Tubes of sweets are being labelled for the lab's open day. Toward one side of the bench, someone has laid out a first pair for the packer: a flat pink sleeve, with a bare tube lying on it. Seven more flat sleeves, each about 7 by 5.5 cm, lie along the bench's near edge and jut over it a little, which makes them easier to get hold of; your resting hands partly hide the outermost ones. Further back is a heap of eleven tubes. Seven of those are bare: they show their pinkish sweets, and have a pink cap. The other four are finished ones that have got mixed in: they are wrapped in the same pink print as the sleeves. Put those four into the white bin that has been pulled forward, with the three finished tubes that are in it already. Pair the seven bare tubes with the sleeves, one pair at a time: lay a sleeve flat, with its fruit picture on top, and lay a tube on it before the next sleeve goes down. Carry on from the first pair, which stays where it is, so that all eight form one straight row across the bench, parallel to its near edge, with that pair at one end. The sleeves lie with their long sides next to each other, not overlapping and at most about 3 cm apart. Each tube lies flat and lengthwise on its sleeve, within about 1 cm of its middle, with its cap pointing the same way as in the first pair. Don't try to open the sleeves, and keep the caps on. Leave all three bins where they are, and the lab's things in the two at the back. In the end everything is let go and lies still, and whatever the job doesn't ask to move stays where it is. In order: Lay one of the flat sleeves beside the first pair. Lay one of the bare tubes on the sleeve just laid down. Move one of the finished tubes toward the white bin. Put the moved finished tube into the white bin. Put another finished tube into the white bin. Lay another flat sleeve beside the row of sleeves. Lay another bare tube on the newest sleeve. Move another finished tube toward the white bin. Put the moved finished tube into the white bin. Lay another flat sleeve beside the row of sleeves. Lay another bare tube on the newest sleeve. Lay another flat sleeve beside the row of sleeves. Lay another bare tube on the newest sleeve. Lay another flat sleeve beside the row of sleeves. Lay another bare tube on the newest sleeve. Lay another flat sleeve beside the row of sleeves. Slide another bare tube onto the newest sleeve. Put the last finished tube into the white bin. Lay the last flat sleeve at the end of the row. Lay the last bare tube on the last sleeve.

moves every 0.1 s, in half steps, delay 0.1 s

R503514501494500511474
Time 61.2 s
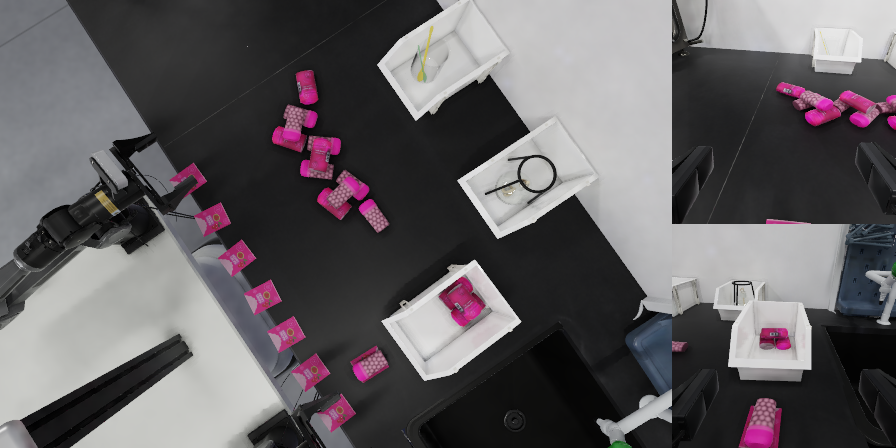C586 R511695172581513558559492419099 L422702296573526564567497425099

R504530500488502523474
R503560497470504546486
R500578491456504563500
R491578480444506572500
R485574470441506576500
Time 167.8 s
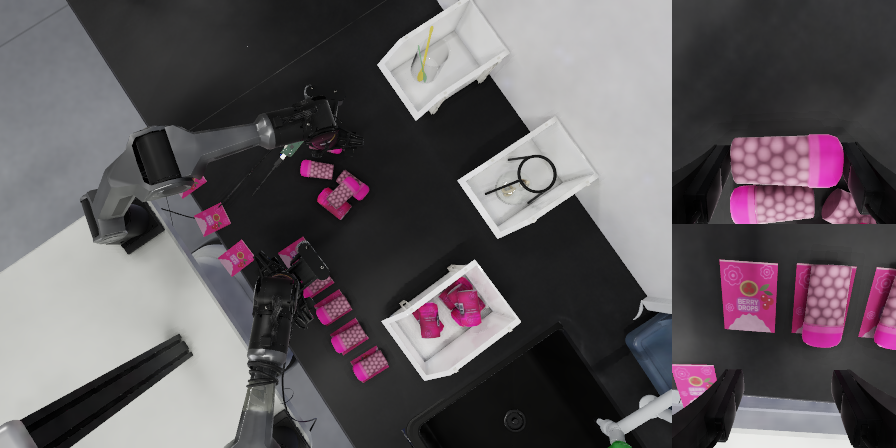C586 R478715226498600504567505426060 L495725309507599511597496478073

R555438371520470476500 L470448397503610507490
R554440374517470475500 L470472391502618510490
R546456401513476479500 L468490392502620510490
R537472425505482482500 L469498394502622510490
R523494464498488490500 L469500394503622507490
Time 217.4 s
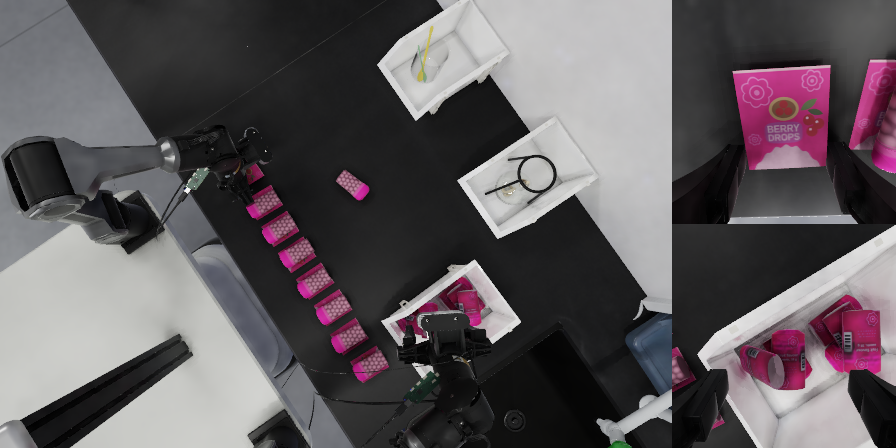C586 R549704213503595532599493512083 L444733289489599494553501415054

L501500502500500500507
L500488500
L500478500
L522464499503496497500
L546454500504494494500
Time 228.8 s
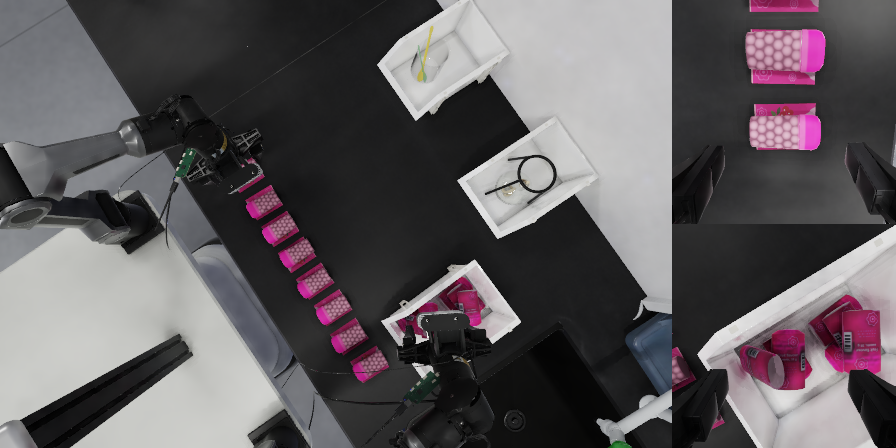C586 R549704213503595532599493512083 L449718292511599486417501445083

hold
hold
hold
hold
hold
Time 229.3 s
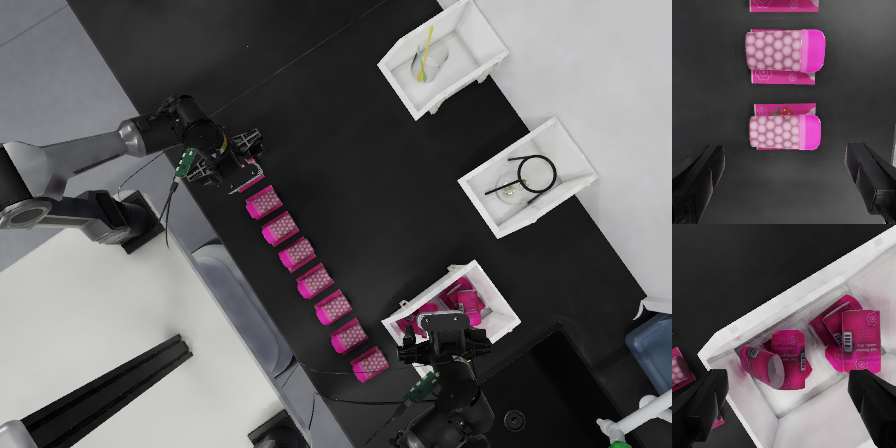C586 R549704213503595532599493512083 L449718292511599486417501445083

done
